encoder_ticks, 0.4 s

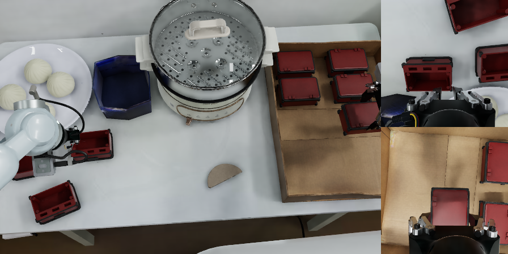R joints 19 27 -70 68 9 -2 -69, 497 -462 122, 1 10 -100, 100 1 1, 73. L joints 6 -31 48 -96 61 -37 51, 512 296 81, 33 0 -94, -4 100 -1, 25. Camera 91 18 1094, 39 -3 -92, -8 -100 0
2259,2354,1257,2817,2152,2028,1263,73,2113,1693,2599,958,2737,1632,2633,25

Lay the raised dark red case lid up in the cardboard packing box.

2240,2370,1253,2752,2155,2048,1273,32,2081,1698,2642,957,2727,1645,2624,25
